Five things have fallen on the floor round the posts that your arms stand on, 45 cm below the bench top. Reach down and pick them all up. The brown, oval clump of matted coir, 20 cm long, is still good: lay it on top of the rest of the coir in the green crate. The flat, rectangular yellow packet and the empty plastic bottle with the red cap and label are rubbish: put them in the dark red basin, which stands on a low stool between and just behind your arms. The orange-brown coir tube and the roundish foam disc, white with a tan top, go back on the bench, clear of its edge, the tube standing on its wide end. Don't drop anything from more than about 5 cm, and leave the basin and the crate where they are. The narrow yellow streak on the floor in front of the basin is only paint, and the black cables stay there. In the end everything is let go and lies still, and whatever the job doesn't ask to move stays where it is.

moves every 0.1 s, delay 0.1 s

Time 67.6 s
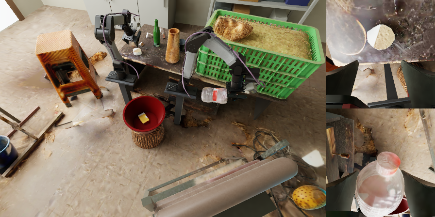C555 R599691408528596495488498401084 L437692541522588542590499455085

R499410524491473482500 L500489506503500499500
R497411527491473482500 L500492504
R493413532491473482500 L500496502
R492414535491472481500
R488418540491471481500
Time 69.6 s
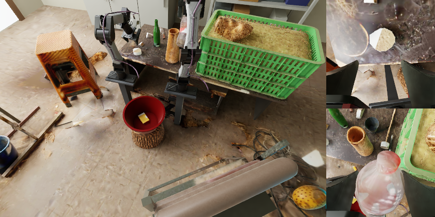C555 R532613484506560580600501491084 L437689542523586545589499455085

R429518504497471504500
R434523496497469498500
R442530488497467491500
R448533481498465487500
R455536476500464484500
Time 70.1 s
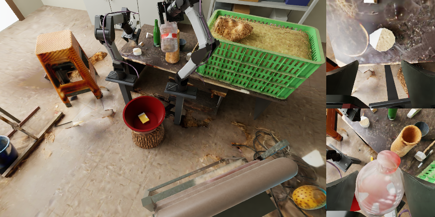C555 R499622481460563567588505548084 L437689542523586545589499455086

R457538474501462482500
R460541471502461481500
R460543469503460481500
R461546464503459480500
R462547460503458480500
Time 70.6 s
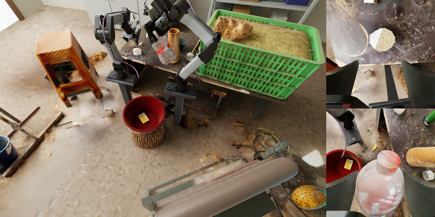C555 R482639466444572541549489587084 L437689542523586545589499455086

R463550457503458480500
R463553455504458480500
R466558451505457480500
R469559449505457480500
R474561447506457480500
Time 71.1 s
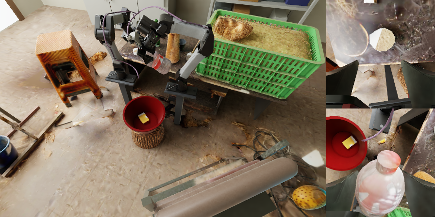C555 R468659446447584511489480597084 L437689542523586545589499455086

R476563446506456481500
R480568444506455481500
R483570443506455481500
R489575442507455481500
R493578443507455482500
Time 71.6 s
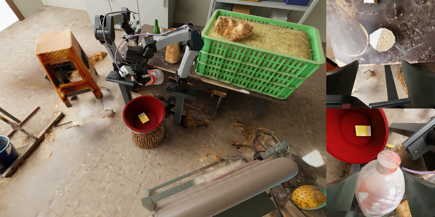C555 R458684421466593491434482573084 L437689542523586545589499455086

R500581447506456483500
R504583450506457484500
R509587456505460485500
R512590460505462485500
R515591474505468486500
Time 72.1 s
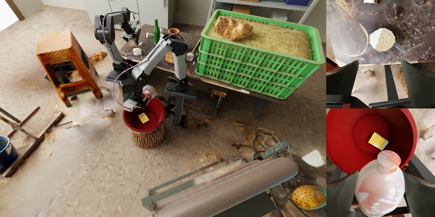C555 R456713401486598485406491532084 L437689542523586545589499455086

R515589483504472488500
R514581494503481491500
R513574500502488492500
R512564504502493493500
R512557506502496494500
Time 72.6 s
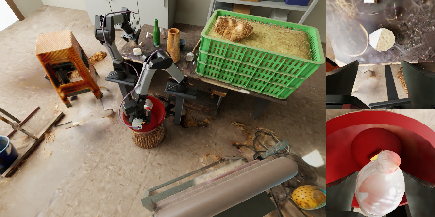C555 R458746393498599485400498505084 L437689542523586545589499455086

R512546507502497494500
R512539507502498494500
R511528506502498495500
R509519505501498496500
R508514504501498496500
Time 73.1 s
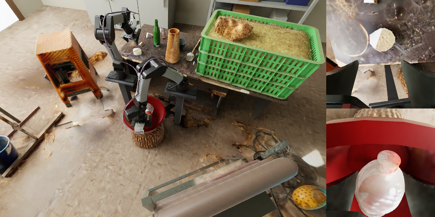C555 R459757394499599486400500503084 L437689542523586545589499455086

R508513504501499496500
R509513505501499496500
R509513505501499496500
R508511504501499496500
R505507503501499497500
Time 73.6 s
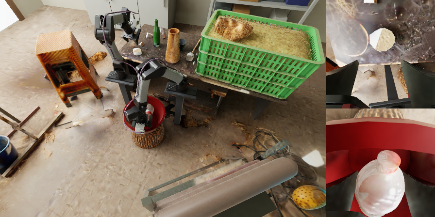C555 R460759395501599486400502503084 L437689542523586545589499455086

R502503502
hold
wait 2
R498499499
R498499499
R498499499
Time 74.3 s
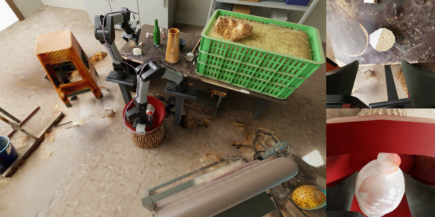C555 R461760395503599487400503502084 L437689542523586545589499455086

R498499499
R498499499
R498500499
hold
hold
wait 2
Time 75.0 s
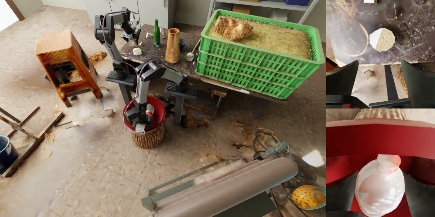C555 R461760394502599486400503502084 L437689542523586545589499455086

R501500500500500500514
hold
hold
hold
hold
hold
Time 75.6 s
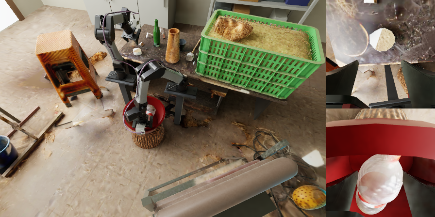C555 R461760394502599486400503502086 L437689542523586545589499455086

hold
hold
R499493493
R498487485
R495471483
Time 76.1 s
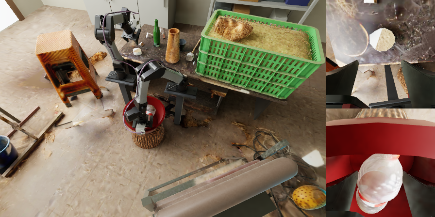C555 R462759394505599488400505501087 L437689542523586545589499455086

R492457482498501503500
R488443487497501505500
R483436488496501507500
R484439491496501507500
R487445494496501506500
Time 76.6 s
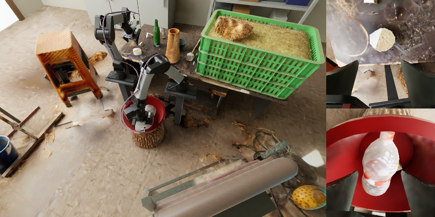C555 R463743393507599490400508501087 L437689542523586545589499455086

R488453496496501506500
R489458496497501506500
R488470495497500506500
R488479494497500505500
R489485495497500505500
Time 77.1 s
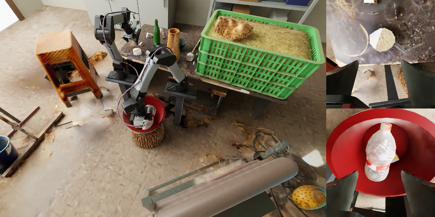C555 R463732393506599489400507501087 L437689542523586545589499455086

R490487496497500504500
R490487496497501505500
R490487495497501505500
R491488496498500504500
R494492498
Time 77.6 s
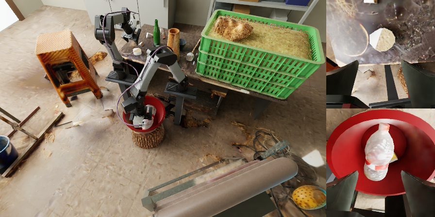C555 R461730392504599487400504501087 L437689542523586545589499455086

R496497500
R499500501
R499500502
hold
hold
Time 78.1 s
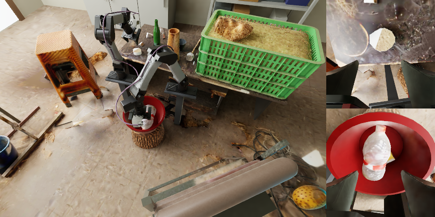C555 R460729391503599486400503501087 L437689542523586545589499455086

hold
hold
hold
hold
hold
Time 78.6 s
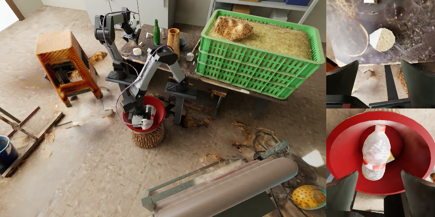C555 R460729392503599487400503501087 L437689542523586545589499455086

hold
hold
hold
hold
hold
